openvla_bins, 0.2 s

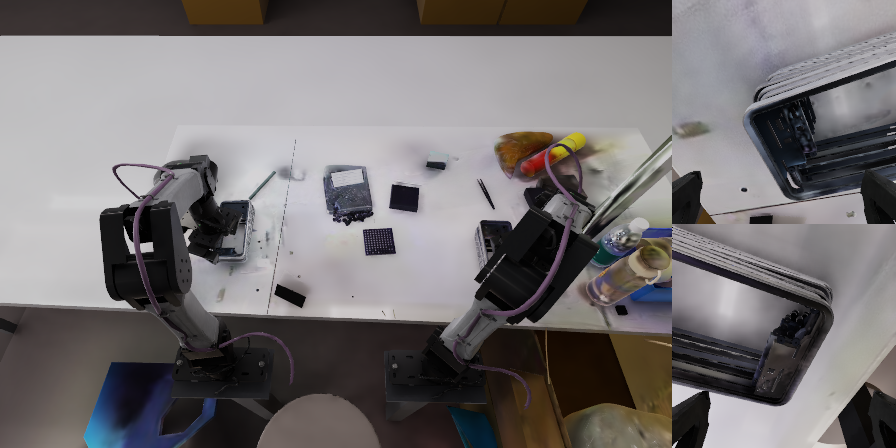R 397 111 863, -5 56 83, 31 79 -52, 83. L -275 53 908, 3 58 82, 34 -77 54, 83. Camera 879, -1 -53 -84

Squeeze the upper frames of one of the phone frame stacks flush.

127 128 128 130 147 151 240 128 128 128 130 111 104 238
